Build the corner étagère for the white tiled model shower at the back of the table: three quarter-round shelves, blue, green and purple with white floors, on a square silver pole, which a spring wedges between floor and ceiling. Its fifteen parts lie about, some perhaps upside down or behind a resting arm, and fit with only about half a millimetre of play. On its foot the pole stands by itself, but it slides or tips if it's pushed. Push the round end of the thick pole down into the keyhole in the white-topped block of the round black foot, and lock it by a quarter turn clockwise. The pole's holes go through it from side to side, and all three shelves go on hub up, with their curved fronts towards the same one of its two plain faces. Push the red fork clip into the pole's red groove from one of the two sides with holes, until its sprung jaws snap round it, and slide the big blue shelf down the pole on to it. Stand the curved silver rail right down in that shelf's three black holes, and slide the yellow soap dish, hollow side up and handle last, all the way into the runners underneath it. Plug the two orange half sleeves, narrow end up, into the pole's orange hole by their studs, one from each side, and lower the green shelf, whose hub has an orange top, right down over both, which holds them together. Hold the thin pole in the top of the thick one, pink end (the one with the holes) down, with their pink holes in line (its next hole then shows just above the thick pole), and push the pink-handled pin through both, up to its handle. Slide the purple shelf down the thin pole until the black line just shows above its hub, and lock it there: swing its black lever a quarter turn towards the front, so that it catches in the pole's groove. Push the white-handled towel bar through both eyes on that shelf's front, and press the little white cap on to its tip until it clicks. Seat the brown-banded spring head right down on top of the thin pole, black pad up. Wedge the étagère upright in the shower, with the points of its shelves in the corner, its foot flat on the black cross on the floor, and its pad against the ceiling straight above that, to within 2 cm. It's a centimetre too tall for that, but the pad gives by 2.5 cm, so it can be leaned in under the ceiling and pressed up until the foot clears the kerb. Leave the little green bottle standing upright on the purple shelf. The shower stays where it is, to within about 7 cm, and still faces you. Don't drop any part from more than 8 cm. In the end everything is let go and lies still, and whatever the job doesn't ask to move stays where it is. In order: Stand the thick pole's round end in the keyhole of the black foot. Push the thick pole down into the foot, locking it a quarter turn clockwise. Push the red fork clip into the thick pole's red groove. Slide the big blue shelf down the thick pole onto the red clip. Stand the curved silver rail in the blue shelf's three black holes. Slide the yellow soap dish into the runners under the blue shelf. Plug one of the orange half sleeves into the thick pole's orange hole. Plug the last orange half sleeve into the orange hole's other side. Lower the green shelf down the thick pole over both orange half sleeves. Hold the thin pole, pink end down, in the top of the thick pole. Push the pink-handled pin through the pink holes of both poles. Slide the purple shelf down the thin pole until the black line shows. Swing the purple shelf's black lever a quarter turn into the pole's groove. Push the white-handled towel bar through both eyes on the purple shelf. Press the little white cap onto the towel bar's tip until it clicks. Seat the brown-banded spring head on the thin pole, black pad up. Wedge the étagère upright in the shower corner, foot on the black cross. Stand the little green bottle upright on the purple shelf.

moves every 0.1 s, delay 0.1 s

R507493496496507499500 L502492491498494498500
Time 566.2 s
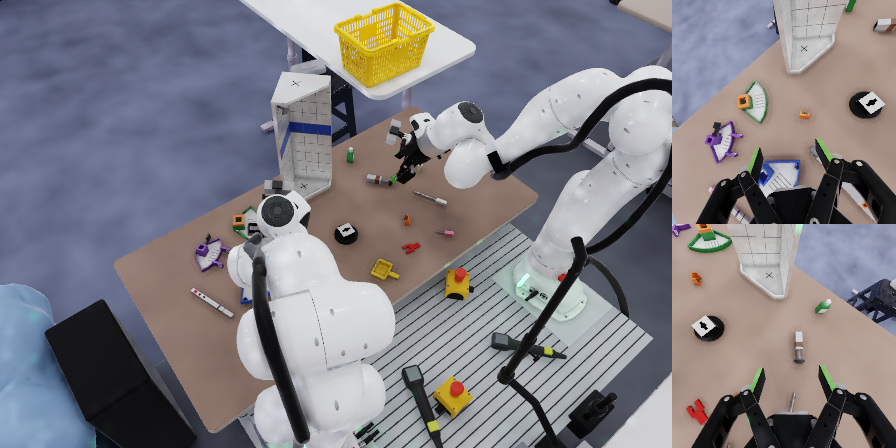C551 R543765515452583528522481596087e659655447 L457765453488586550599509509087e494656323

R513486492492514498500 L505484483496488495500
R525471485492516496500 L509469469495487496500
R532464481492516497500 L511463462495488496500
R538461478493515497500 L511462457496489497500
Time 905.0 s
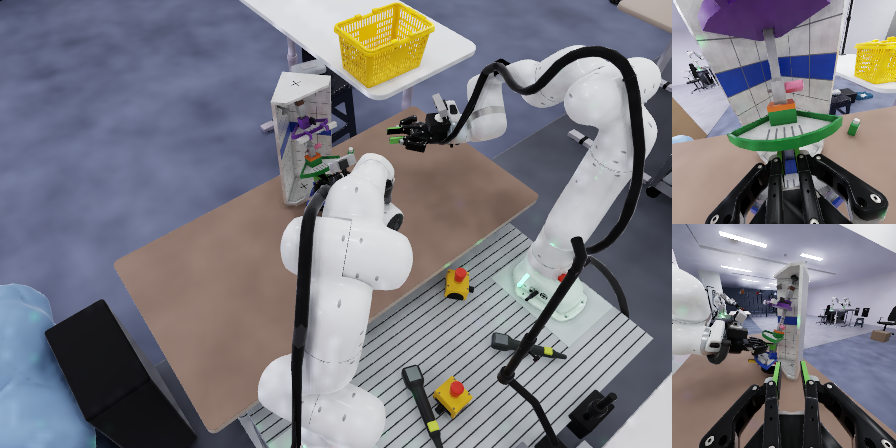C551 R538742529401498485485492599035e648657467 L484759505443528578581500559018e504667367

L499492505
L500492503
L499491503
L499491503
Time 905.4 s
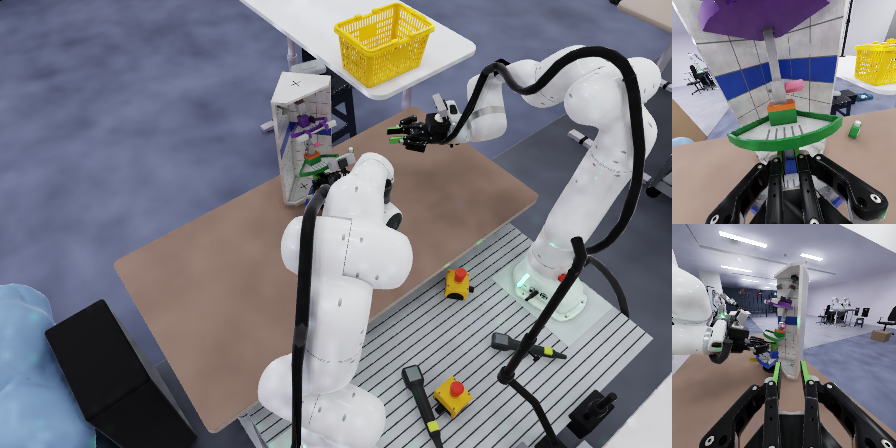C551 R538742529401498485485492599035e648657467 L484759506443527578581500559018e504667367

L499491503
L500493502
L500496501
L500497501
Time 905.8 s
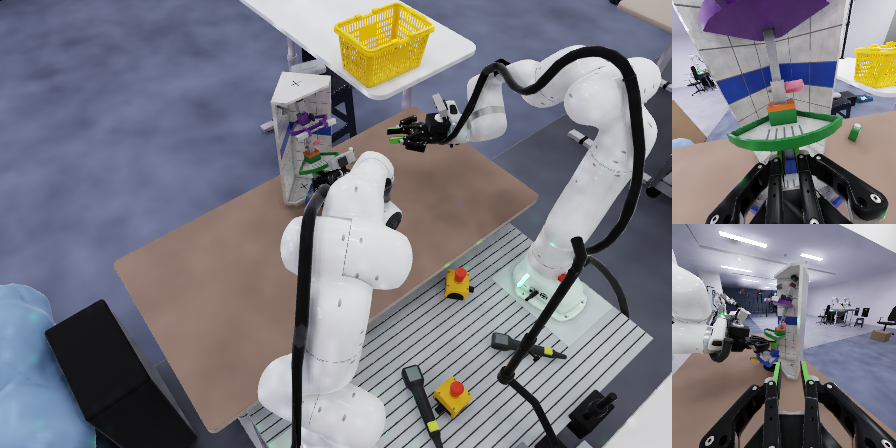C551 R538742529401498485485492599035e648657467 L484758506443526578581500559018e504667367

L500497501
L500497501
L500498500
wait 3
L497499503501500501490
L495499506502500502490
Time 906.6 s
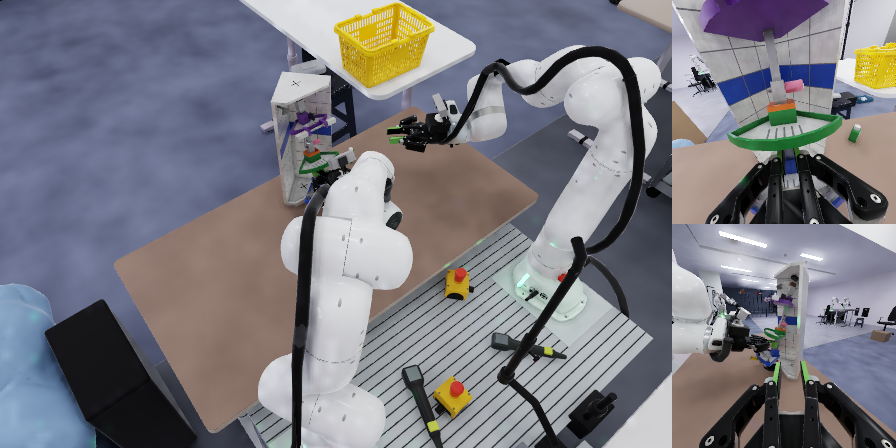C551 R538742529401498485485492599035e648657467 L484757507443525578581500559018e504667368

L493501510503500503490
L494504511504500503490
L494504511504500502490
L494503510504500502490
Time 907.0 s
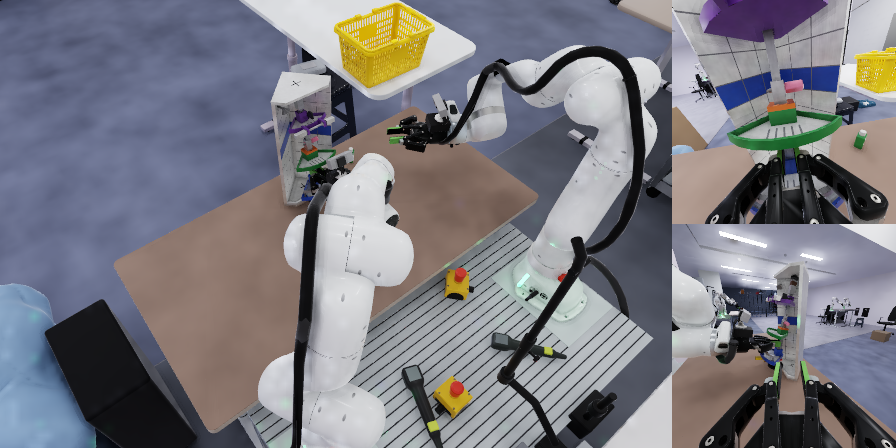C551 R538742529401498485485492599035e648657467 L481758510442519579581500559018e505669371

L493502510504500503490
L492503510504500503490
L493504510504500502490
L493502510504499502490
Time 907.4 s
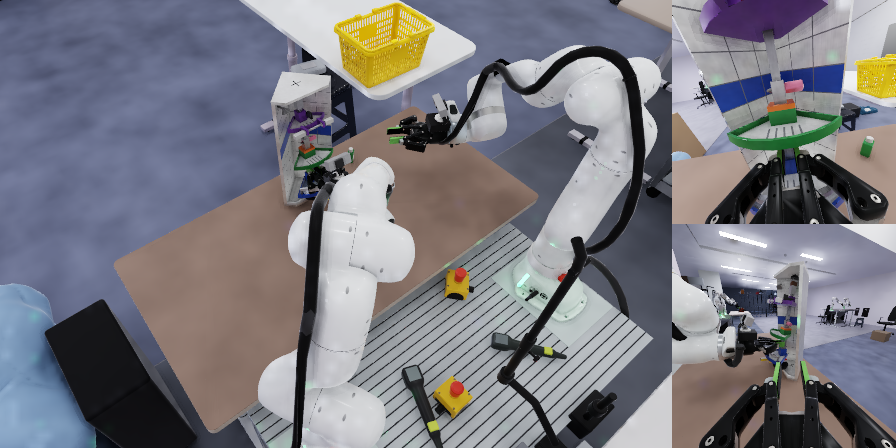C551 R538742529401498485485492599035e648657467 L479758514441512580581500559018e506672375

L492502510504499503490
L492503510504500503490
L493504509503500502490
L494502507503500502490
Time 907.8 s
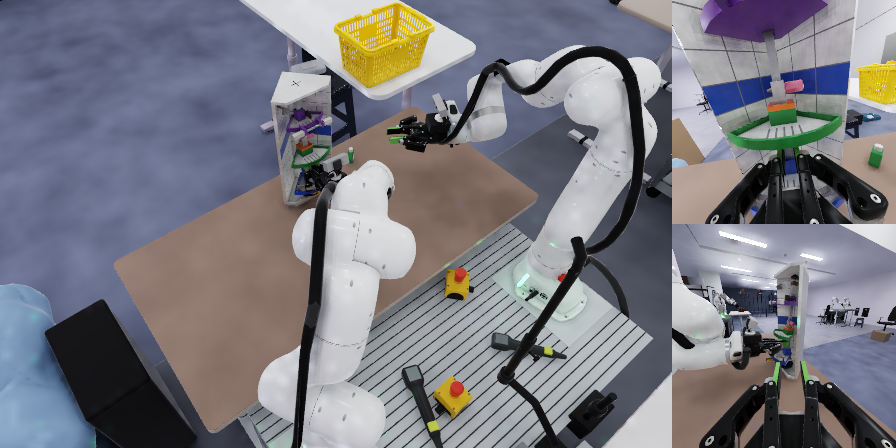C551 R538742529401498485485492599035e648657467 L476759518441505580581500559018e508676378

L495501506
L495502506502500502490
L494503506502499502490
L494503507503500502490e494507509
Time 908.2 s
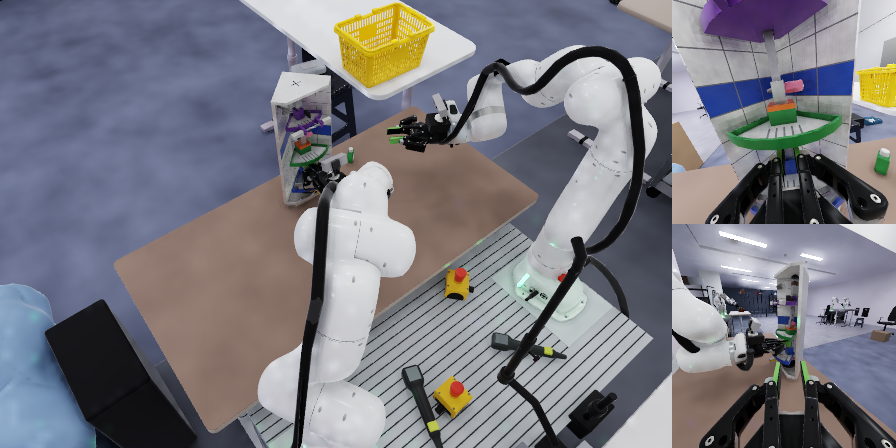C551 R538742529401498485485492599035e648657467 L474758520441501580580500559018e508678381

L496503504e493504506
L497502502
hold
hold
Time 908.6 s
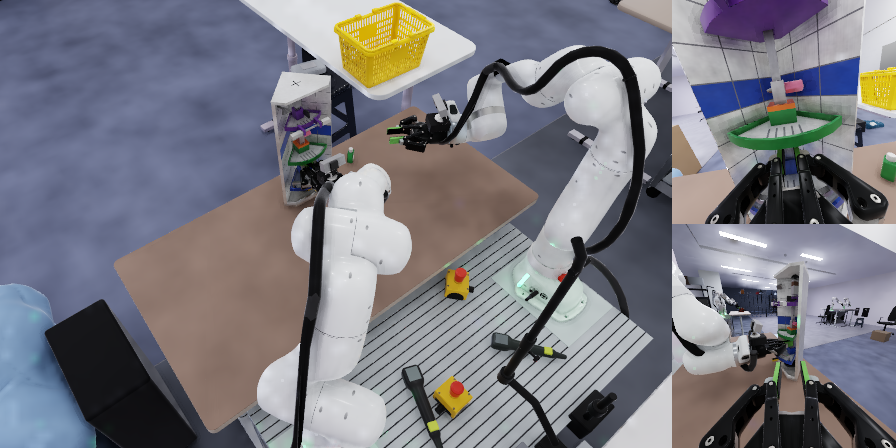C551 R538742529401498485485492599035e648657467 L474759521441498581581500559018e506679382

L498502499
L498502499
L499502499
L499502499
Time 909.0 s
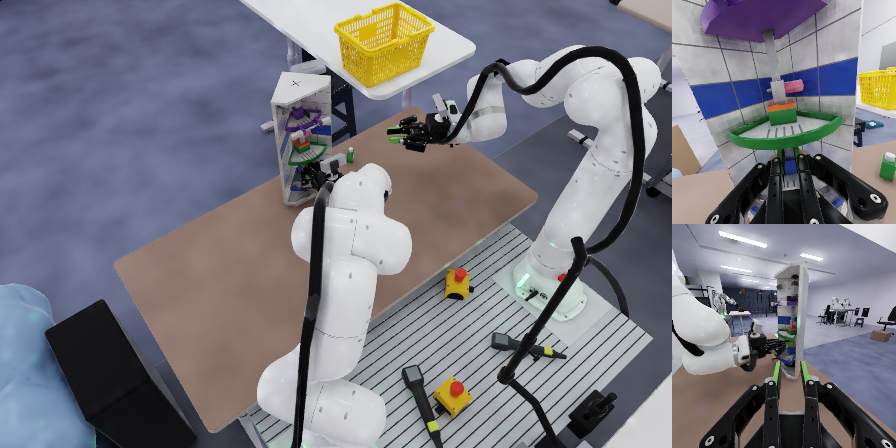C551 R538742529401498485485492599035e648657467 L473759521441499581581500559018e506679383

L499502499
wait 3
L499503500
L499505500
L500506501
L501506501
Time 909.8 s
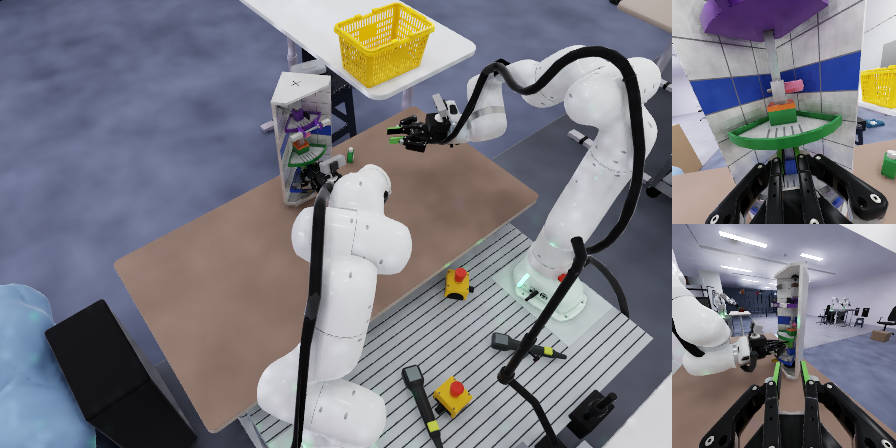C551 R538742529401498485485492599035e648657467 L473761521441499581581500559018e507679383

L500505501
L499506500
L500503501
Le495501503
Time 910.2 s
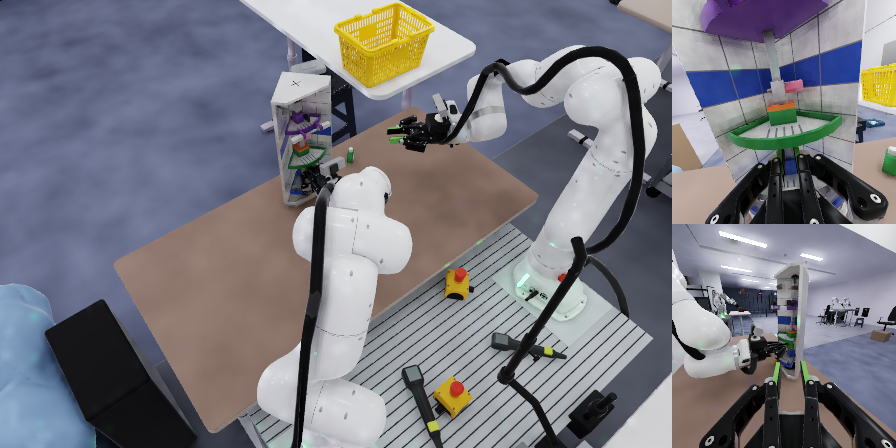C551 R538742529401498485485492599035e648657467 L473762521441499580580500559018e507680384

Le495501502
hold
hold
hold
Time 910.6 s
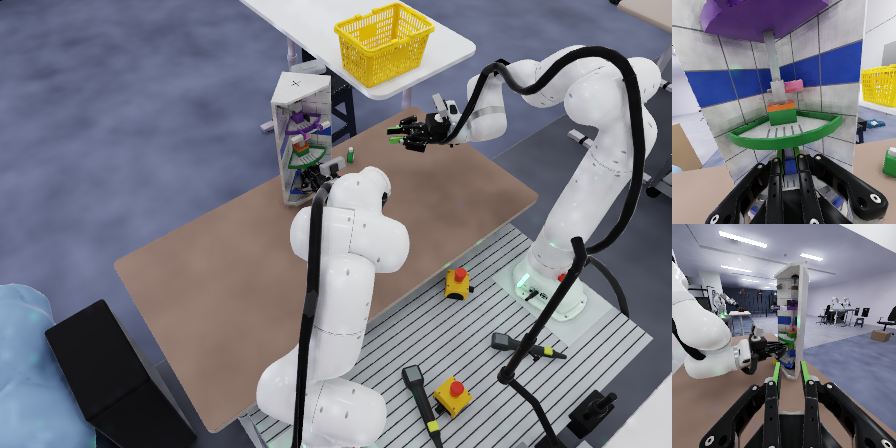C551 R538742529401498485485492599035e648657467 L473762521441499580580500559018e506680384

hold
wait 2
L500501500500500500514
L500500500500500500512
L500500500500500500512
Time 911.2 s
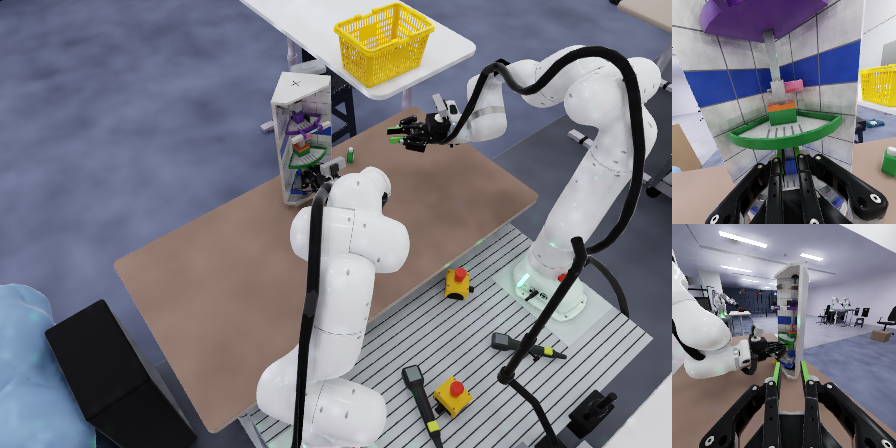C551 R538742529401498485485492599035e648657467 L473760522441497581581500559026e506680384

L500510498
L499513497
L499512498
L500511499
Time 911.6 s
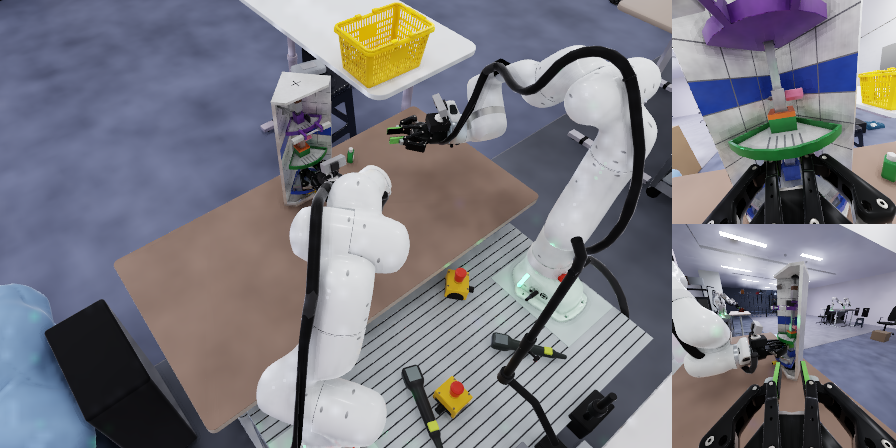C551 R538742529401498485485492599035e648657467 L473760522441497581581500559030e506680384

L500511499
L500511499
L499511498
L499511498
L499508499
L500506499
L500506499
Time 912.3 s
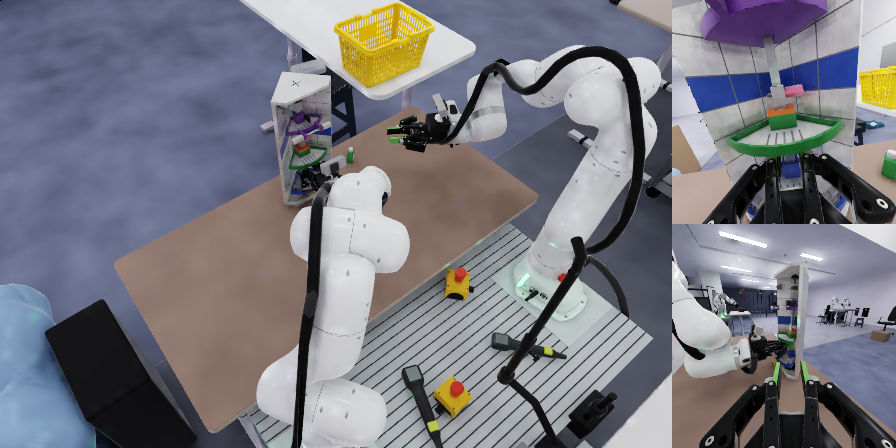C551 R538742529401498485485492599035e648657467 L473761522441498581581500559030e506680384

L500506499
L499506499
L500505499
L500503499
L500503499
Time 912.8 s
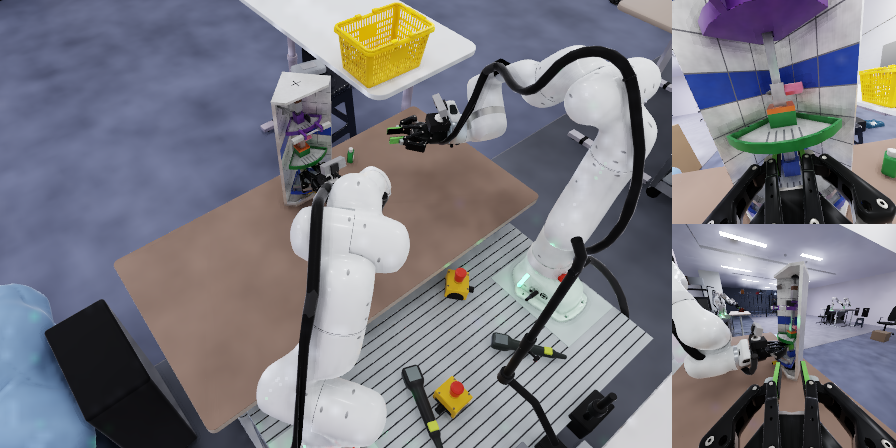C551 R538742529401498485485492599035e648657467 L473762521441498581581500559030e506680384

L500503499
L500503499
L500503499
L500502500
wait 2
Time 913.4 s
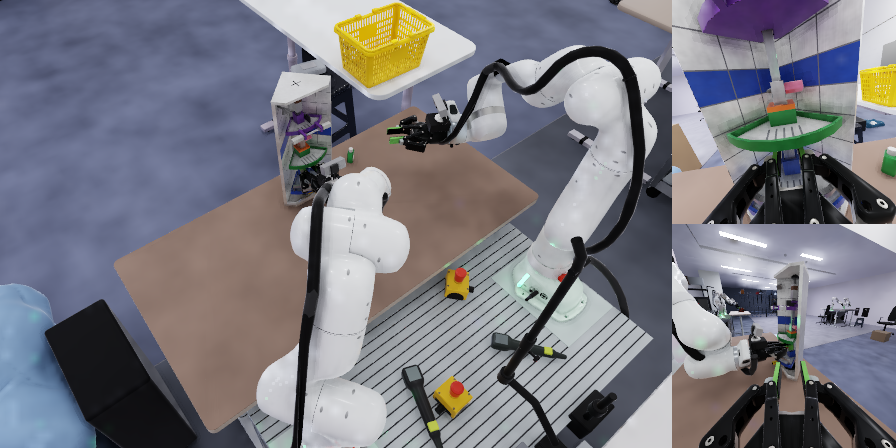C551 R538742529401498485485492599035e649657466 L473762521441499581581500559030e506680384

hold
R497501504499503493515 L508500490
R495502507498506486515 L516500479
R489501511498507483512 L521499470
R486504515498507484500 L519498471
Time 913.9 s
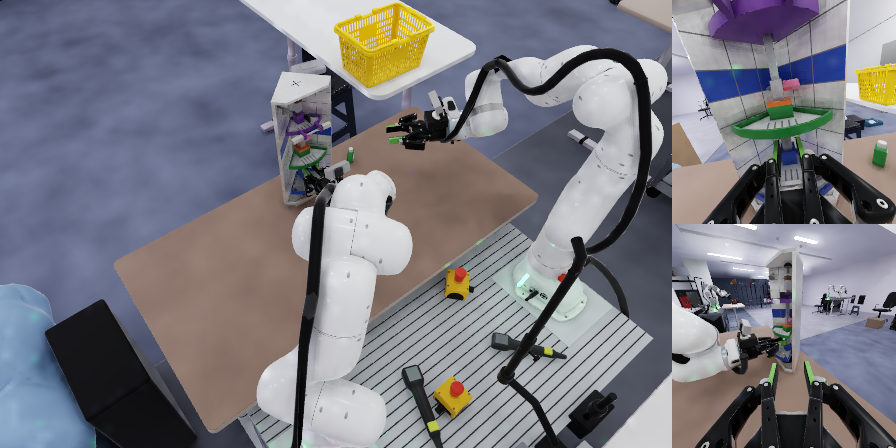C551 R537742531401513492491496600050e650656464 L479763514441499581581500559030e507678381

R482516521498507484500 L516499473
R480519523497507484500 L516499474
R480522522498507486500 L514498473496499497500
R482524521498507487500 L509497473491499493500
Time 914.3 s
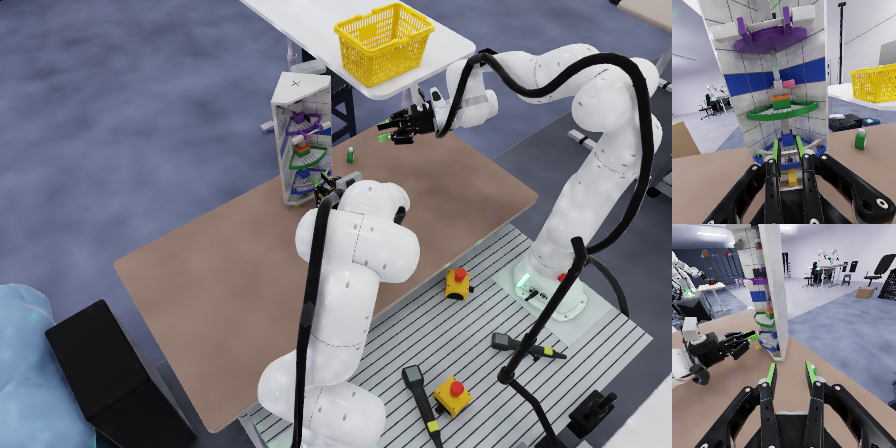C551 R529750541406535502502500600050e646657464 L486764504441501580580500559030e508672374

R487520515498506490500 L504494481491500493500e484480476
R487520514499505491500 L499492477491500493500
R487524515499506490500 L497497470490500493500
R486528514499506490500 L498493468490500493500
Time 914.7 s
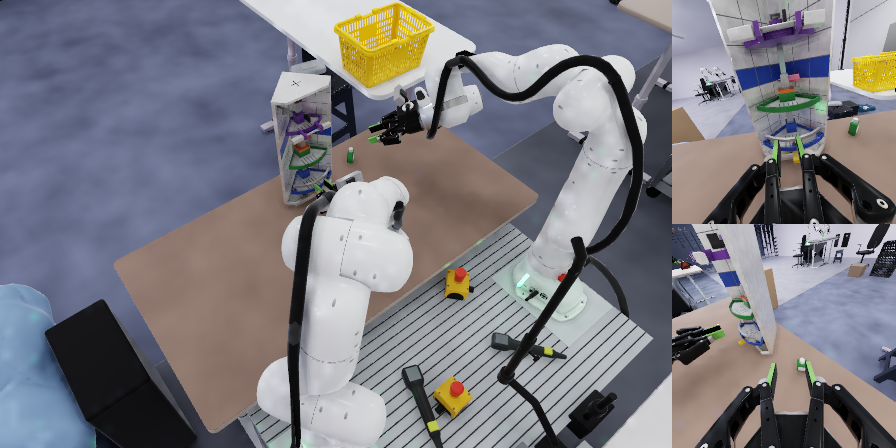C551 R524759547413549509511501599050e637659468 L487762494442520579580499560030e502665363

R485526511499505490500 L495487468490500494500
R489524510499506491500 L491491468490500494500
R489526510499506491500 L491490466490500493500
R491518505500504494500 L494493477494500495500
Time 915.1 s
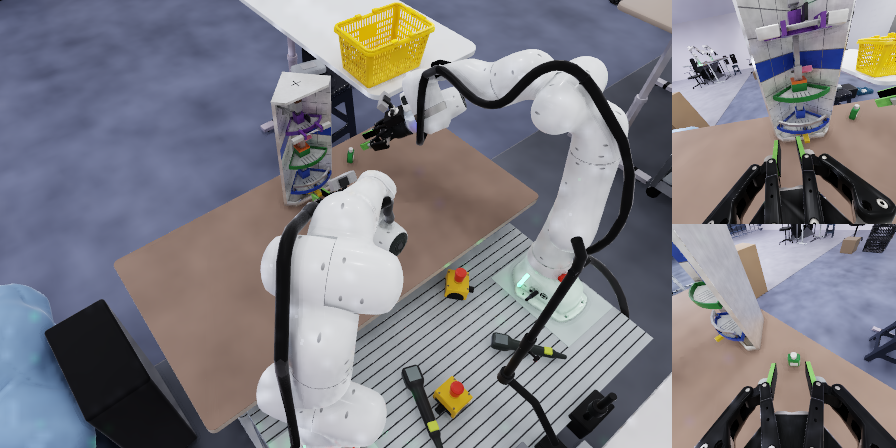C551 R519771551422560515519501598050e627663471 L485757481444536575580500560030e496658348

R493512503500502497500 L494492478494500496500
R496509503500502498500 L492495473492500495500
R495514503500502497500 L489488465491500493500
R494511502 L491488476495501496500
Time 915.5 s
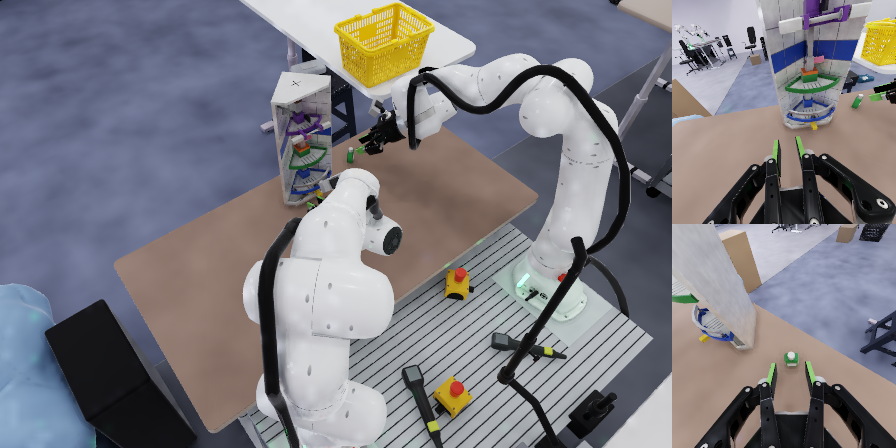C551 R517776552425564517522500598050e622665473 L481753470448548571580499560030e492656336

R497503500 L492494478494500497500
R501498501 L493496474492500496500
L488487466491500493500
L490488475495500495500
